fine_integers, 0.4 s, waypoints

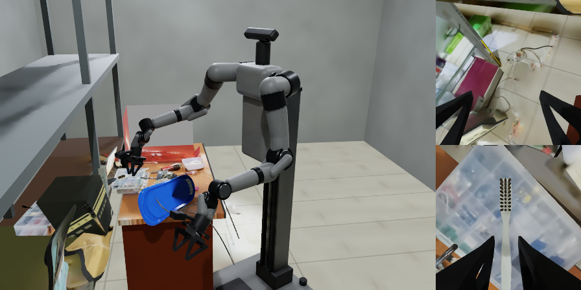R 468 -448 55, 31 10 -95, 27 -96 -1, 31. L 583 293 79, 73 15 -67, -1 -98 -22, 89. Base. Camera 1061 1239 836, -51 -79 -34, -84 55 0
46773,-44815,5542,-30195,-4209,-4968,3147,58283,29276,7945,-26972,1367,-11579,8912,0,0,0

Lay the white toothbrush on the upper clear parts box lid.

47509,-43945,6587,-30082,-4539,-5184,3364,58292,29275,7941,-26988,1352,-11588,8912,0,0,-1
